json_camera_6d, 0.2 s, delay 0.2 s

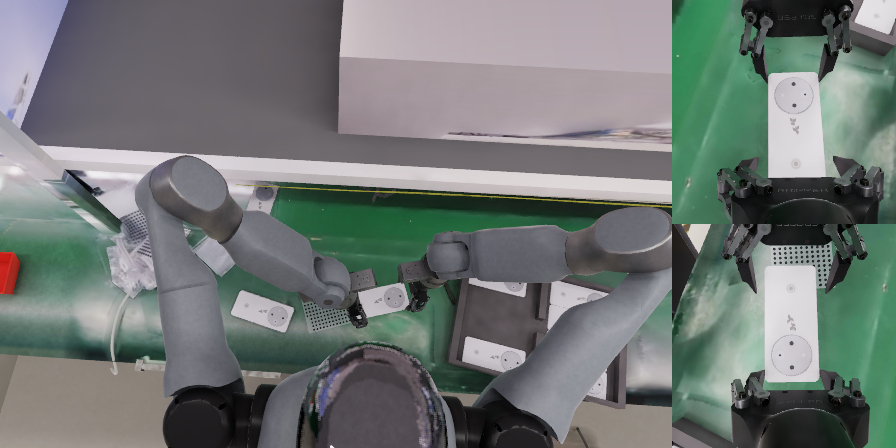R 175 187 1219, -21 40 89, -20 -91 37, 71. L 70 207 1212, 31 30 90, 20 91 -37, 93. Camera 1279, 1 -38 -92
{"right": {"position": [0.175, 0.187, 1.219], "rotation": [-0.957, 0.102, -0.273, -0.201, -0.909, 0.365], "gripper": 0.071}, "left": {"position": [0.070, 0.207, 1.212], "rotation": [0.930, -0.293, -0.223, 0.197, 0.908, -0.370], "gripper": 0.093}}

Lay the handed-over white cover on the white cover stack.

{"right": {"position": [0.175, 0.187, 1.219], "rotation": [-0.956, 0.104, -0.275, -0.204, -0.908, 0.365], "gripper": 0.056}, "left": {"position": [0.070, 0.206, 1.213], "rotation": [0.930, -0.293, -0.222, 0.198, 0.908, -0.369], "gripper": 0.056}}
